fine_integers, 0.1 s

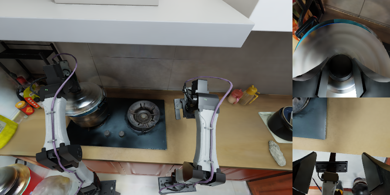R 268 -277 303, 47 -2 -88, 0 -100 2, 87. L 466 345 369, 85 21 -48, 24 -97 0, 41. Camera -75 -40 873, 65 -4 -76, -6 -100 1
26789,-27658,30331,30266,100,7535,8700,46560,34548,36925,-25818,-3161,-15242,4109

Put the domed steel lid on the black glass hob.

26785,-27657,30332,30267,100,7534,8700,43543,36856,46331,-23855,-2966,-17689,0
